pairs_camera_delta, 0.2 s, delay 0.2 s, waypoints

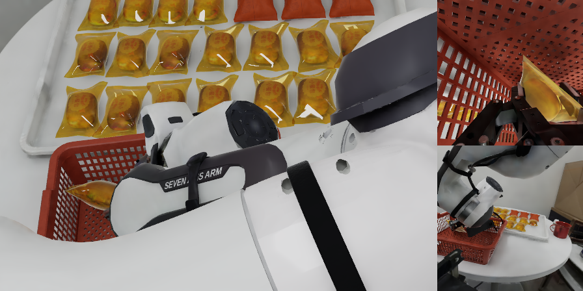R -149 83 1037, -55 31 78, -36 75 -55, 46. Camera 855, -12 -64 -76

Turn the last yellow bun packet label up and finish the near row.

position x=+8 y=-50 z=-68 rotation rx=-0.5 ry=+1.4 rz=+1.3 grip=-40
